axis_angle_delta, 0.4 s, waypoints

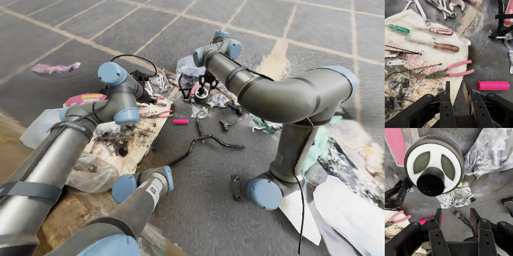R 613 -73 145, -40 19 -90, -38 -93 -3, 49. L 453 263 220, 34 1 -94, 1 -100 0, 24. Camera 67 -8 747, 40 3 -92, 3 -100 -2

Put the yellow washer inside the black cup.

right position: -5.7 0.0 -4.0; rotation: -0.33 -0.90 0.29 29.7; gripper: 3.4
left position: 0.0 0.0 0.0; rotation: 0.04 0.59 0.81 0.1; gripper: 2.4
